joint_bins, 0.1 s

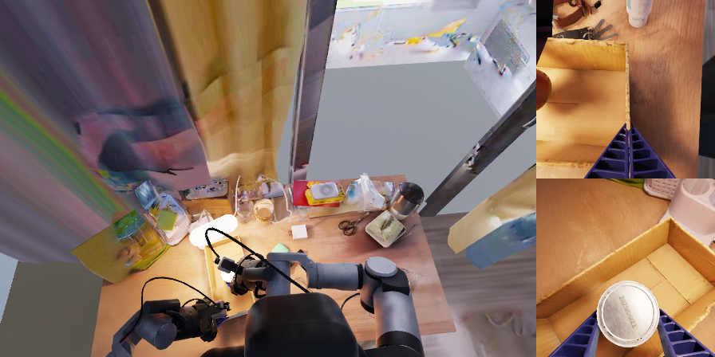R joints -59 -26 69 -101 -40 55 -68, 336 134 99, 25 59 -77, 92 -40 0, 56. L joints 9 62 -23 -125 73 47 143, 209 156 66, 14 -63 -76, -98 -22 0, 3. Camera 52 11 1235, 49 -2 -87, -8 -100 -2

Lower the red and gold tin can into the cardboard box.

125 135 127 143 126 125 126 129 128 128 128 128 128 128 128 0
